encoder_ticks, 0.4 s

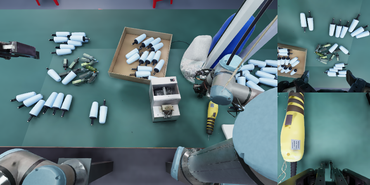R joints 67 -83 134 -141 -90 -5, 421 -351 19, 1 0 -100, 30 96 1, 13. L joints 71 -126 113 -104 -82 -16, 376 370 414, 48 -2 -88, 1 100 -2, 88. Camera 86 0 757, 43 1 -90, 1 -100 -1
2812,1104,3570,448,1027,1992,13,2855,613,3328,870,1114,1863,88

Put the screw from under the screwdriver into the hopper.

2813,1114,3569,444,1023,1988,13,2855,613,3328,870,1114,1863,88
